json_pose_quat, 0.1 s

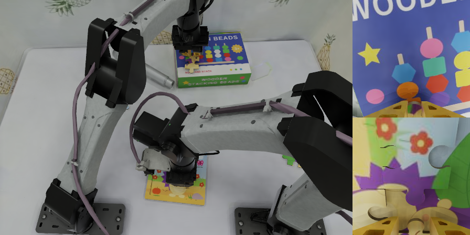R 117 -4 15, 1 0 -100, 100 -6 1, 24. L 475 -27 82, 21 -11 -97, -8 -99 10, 9. Camera -77 -8 635, 50 3 -87, 4 -100 -2
{"right": {"position": [0.117, -0.004, 0.015], "rotation": [0.003, 0.727, 0.687, 0.001], "gripper": 0.024}, "left": {"position": [0.475, -0.027, 0.082], "rotation": [0.053, 0.992, -0.035, 0.106], "gripper": 0.009}}

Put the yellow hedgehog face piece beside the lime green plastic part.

{"right": {"position": [0.115, -0.010, 0.010], "rotation": [0.007, 0.726, 0.687, -0.009], "gripper": 0.004}, "left": {"position": [0.474, -0.026, 0.079], "rotation": [0.053, 0.993, -0.035, 0.101], "gripper": 0.024}}
